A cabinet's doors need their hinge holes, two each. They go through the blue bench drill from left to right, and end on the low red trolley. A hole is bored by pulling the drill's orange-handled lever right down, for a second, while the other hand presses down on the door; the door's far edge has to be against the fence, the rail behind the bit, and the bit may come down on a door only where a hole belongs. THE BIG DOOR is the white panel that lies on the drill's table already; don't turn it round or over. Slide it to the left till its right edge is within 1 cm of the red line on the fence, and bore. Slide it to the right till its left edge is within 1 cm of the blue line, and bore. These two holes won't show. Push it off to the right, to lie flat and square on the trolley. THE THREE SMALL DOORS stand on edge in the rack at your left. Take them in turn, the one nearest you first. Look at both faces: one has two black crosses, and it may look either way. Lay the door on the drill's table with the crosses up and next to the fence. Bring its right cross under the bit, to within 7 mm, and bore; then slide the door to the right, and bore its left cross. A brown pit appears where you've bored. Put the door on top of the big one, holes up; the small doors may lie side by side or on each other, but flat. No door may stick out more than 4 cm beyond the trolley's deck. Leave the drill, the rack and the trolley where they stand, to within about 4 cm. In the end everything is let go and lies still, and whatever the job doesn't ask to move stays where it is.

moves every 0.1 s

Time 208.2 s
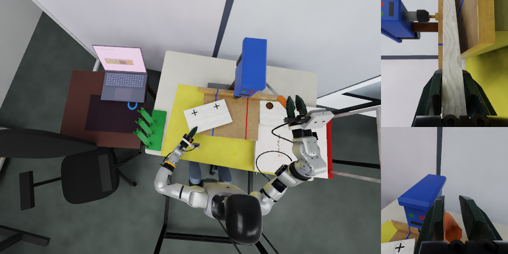C582 R589602291490504599599490510020e600631218 L512690274559505581498600495018e466670201

R501504502 L502497505504500499490
R501505502 L501497504504500498490
R501504502 L500499504504499498490
R501504502 L500501504503499498490
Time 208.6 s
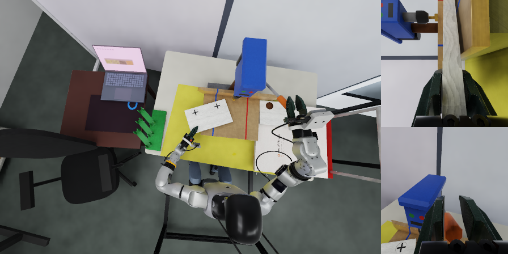C582 R589602290490504599599490510020e600631218 L513692275559503581499600497018e467672202

R502505503 L499499503
R501505502 L498501503
R501505502 L498503502
R501504502 L498502502
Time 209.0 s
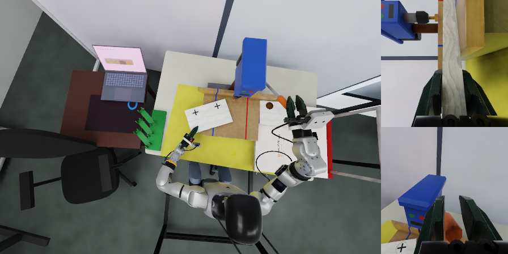C582 R588602290490504599599490510020e600631218 L513693275559501581499600499018e468673202

R502505503 L499501502500499500514
R502505503 L499500502
R501505502 L498500501
R501505502 L498498502501499499491
